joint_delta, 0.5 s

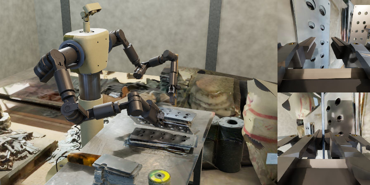R joints -49 58 59 -81 80 73 29, 535 -160 150, 24 70 -67, -5 -68 -73, 4. L joints -112 -69 107 -100 -62 87 -28, 481 264 108, 16 -67 -73, -6 -74 67, 38. Camera 948 -1674 900, -32 88 -34, 94 34 0

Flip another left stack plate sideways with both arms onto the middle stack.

R533546533725592568258496 L500500500500500500500502
